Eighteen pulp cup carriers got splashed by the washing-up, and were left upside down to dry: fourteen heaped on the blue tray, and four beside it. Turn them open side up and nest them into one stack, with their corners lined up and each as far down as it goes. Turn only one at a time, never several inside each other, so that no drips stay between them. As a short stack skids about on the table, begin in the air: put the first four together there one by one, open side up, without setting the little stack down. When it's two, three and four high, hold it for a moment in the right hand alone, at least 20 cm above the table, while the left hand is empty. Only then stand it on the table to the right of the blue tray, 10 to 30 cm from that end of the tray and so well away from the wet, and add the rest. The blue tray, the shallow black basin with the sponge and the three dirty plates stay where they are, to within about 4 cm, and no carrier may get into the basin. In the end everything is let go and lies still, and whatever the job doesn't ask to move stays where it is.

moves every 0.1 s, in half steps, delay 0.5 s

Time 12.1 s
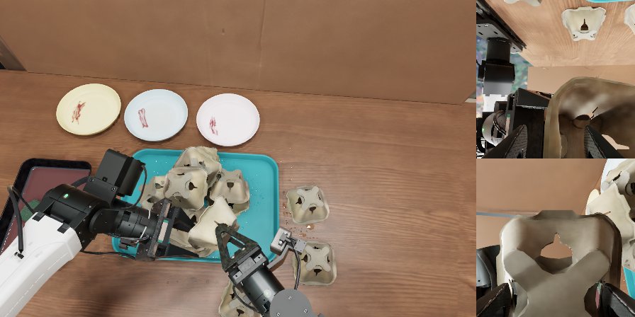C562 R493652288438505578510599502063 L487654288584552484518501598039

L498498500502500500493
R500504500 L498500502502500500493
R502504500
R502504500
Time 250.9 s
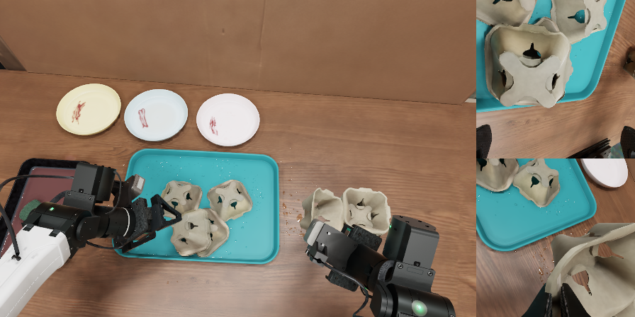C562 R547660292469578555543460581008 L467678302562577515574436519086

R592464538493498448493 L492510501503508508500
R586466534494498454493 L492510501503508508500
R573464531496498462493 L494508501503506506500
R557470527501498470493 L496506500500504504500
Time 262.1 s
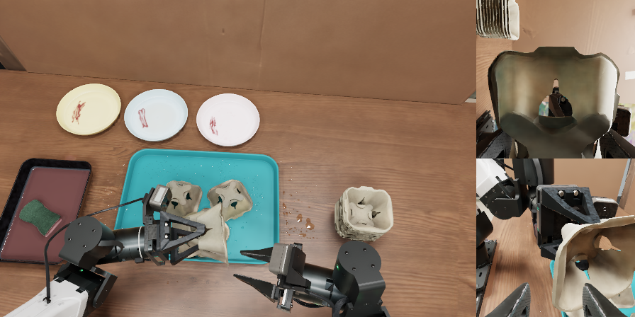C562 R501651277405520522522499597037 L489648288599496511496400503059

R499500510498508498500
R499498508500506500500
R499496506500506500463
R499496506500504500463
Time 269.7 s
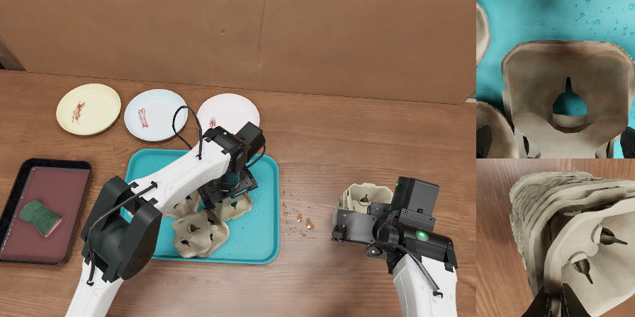C562 R578673302522590537512460591008 L498703327500600499589500546086

R500498500500500500517 L500502500500500500460
L500502498500500500460
L500502498500500500460
L500502498498500500460
L505486506504500496490
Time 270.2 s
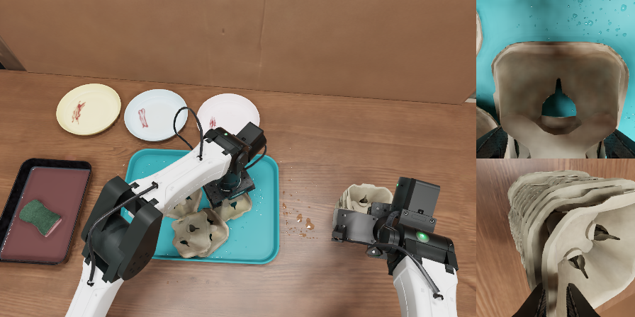C562 R578672302522590538512459590032 L499704328501600500589499546061

L511468515507500493490
R491462487502500504505 L509436513507500493490
R483426473505500508505 L509404513507500493490
R471406489518500518500 L513388513512494479490
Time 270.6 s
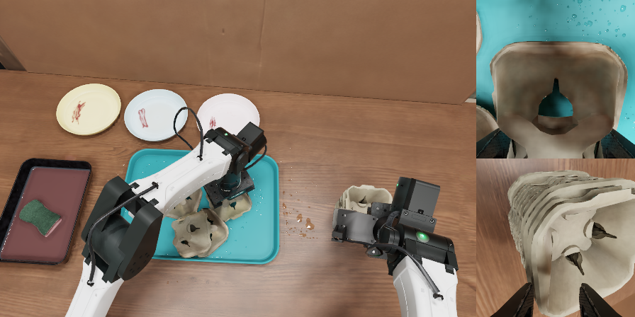C562 R578672302522590538512459590032 L499704328501600500589499546061

R459410510531500529500 L515390515519490464490
R439440516528500544500 L508394499520486452490
R425458517525500552500 L503396488519484448490
R416462522523500556500 L494404478517484446490
R412464522522498558500 L493414472513486447490
R408468523518496561500 L493420465511490447490
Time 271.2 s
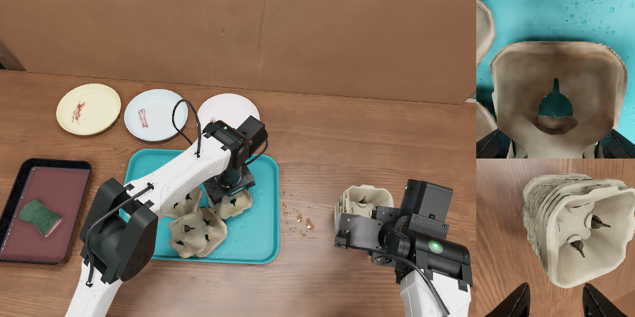C562 R575662297518590541514457589037 L500696328505600503588494547061

R402472521516494561500 L493422465513492445490
R399474515514492561500 L492422461513494445490
R398480504510492563500 L492422459513496445490
R399484491504490564500 L492424457513498445490
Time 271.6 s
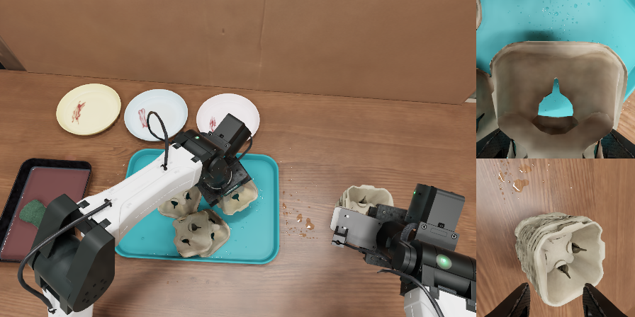C562 R566658298498586550525452584037 L500685326529594515579467552061

R398486483500488564500 L492426453513502445490
R401484473498486564500 L489428451513504445490
R404482465496484565500 L491428449515508446490
R410482456492480563500 L489430447515512448490
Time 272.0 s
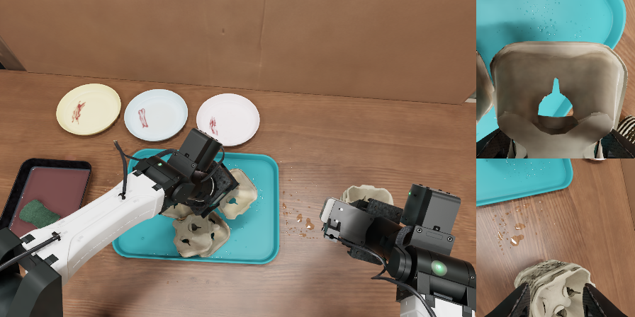C562 R553654301476578558535451580037 L499678320552582525565443551061

R413480450490478563500 L489430443517514448490
R417480446490476561500 L489430443519516450490
R418478441489474559500 L488432439520520452490
R420478437485472558500 L486434437520524456490
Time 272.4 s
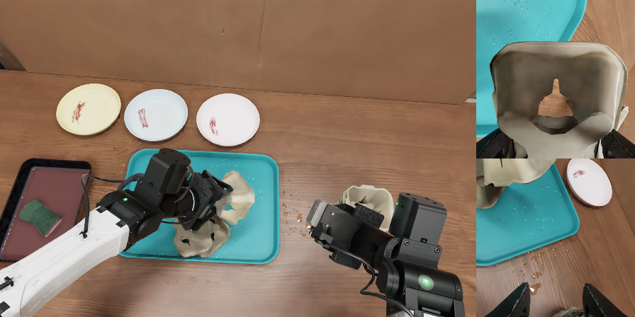C562 R541653298453567558544460581037 L497670314572562532546423545061

R422478437483470558500 L486436435522526458490
R428480440481470554500 L486438437523526462490
R436482444478470548500 L486446441521526470490
R445486451478474542500 L489452449518524476490
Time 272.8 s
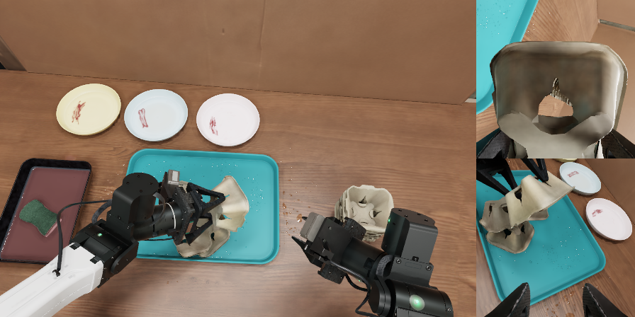C562 R530652291433553552545473585037 L494662306586537534526409533061

R463490465481482530500 L493462465513518485490
R467496471480484524500 L493466471513516487490
R468498479482486520500 L491464473515514489490
R468502481482486518500 L490466475515512489490
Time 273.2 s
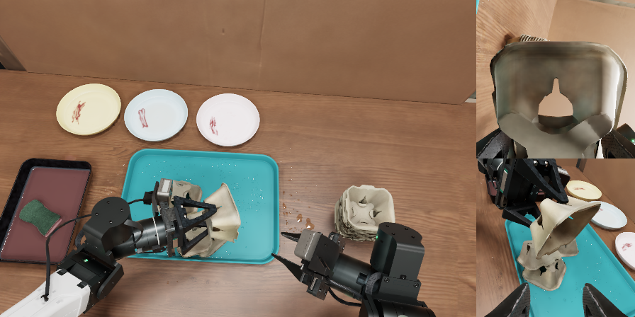C562 R520650283417537541539486591037 L492655297595514529509402519061

R472504481481488516500 L490466475515512491490
R476506482481490516500 L490468479515510491490
R476506484481490514500 L492468479515510491490
R476506484481488514500 L492470479515510491490
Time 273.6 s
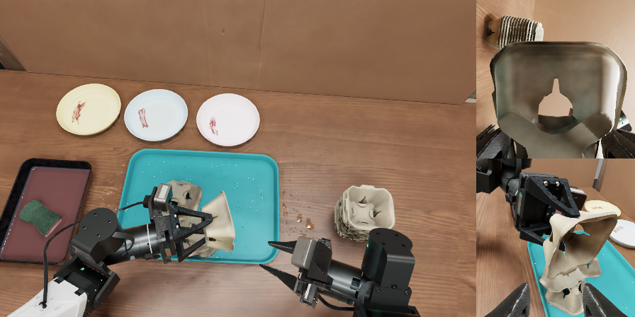C562 R514648280410529534533492594037 L491652293597506522503401514061

R479506486483490512500 L492472481513510493490
R485508487485492509500 L493476487512508495490
R489510489484494505500 L493480491510504495490
R493508491488494505500 L493480493508504497490
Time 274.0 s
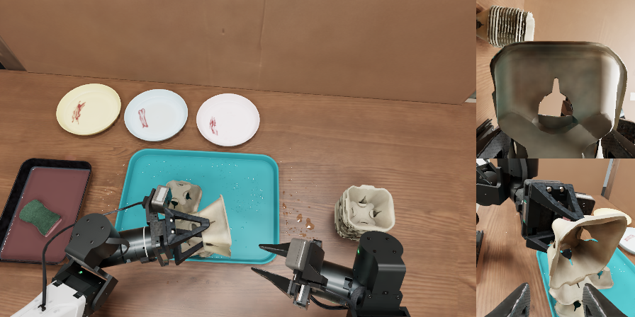C562 R511648278408524530530495595037 L490650290598501519499400510061

R493508493490494503500 L493484495508502497490
R495508492492494503500 L494482497508502497490
R495506492492494503500 L496482496508502497490
R495506492494496503500 L498486496506502497490
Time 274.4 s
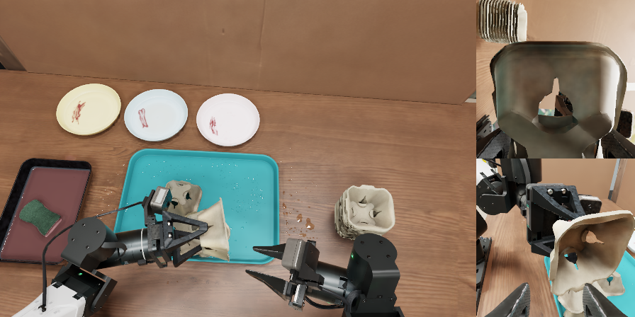C562 R509648278406522527528500596037 L490649288599498516497400507061

R495504494496496502500 L500488498
R498504496 L500492500
L500494502
L500494502
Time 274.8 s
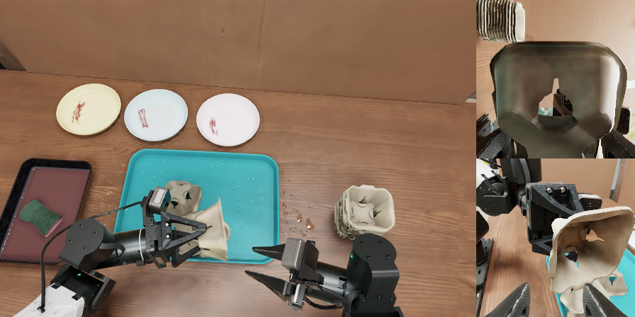C562 R509648277406522526527501596037 L489648288599498515497400506061

L500496502
L500496502
L500496502
L500496502
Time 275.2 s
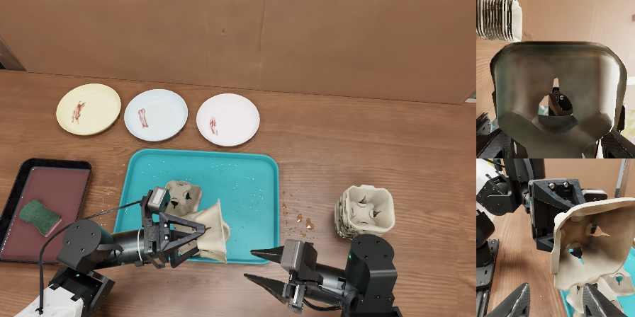C562 R508649276405522524526503597037 L489647287599497514496400505061

L500496502
L500496502
L500496502
L500496502
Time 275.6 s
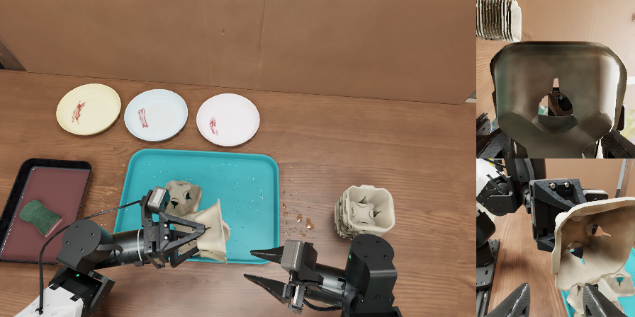C562 R508648276405521524525503597037 L489647287599497514496400504061

L500496502
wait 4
R475504510498500498500
R450510519494500499500
R448518523488504497500
R461528530480512496500
R475522528486516497500
R482516526490514497500
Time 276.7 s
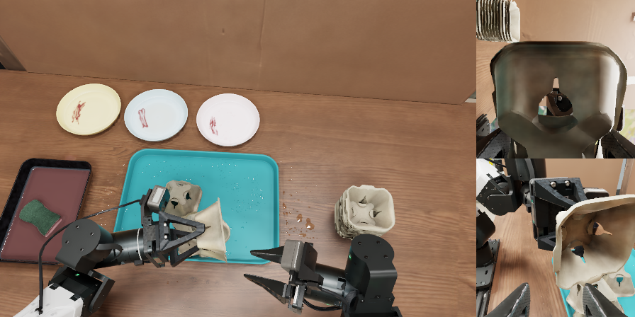C562 R507648276405520523523500597037 L489646288599497514496400504061

R492514521492512497500
R498508516494510497500
R501504514498508498500
R501502510498506498500
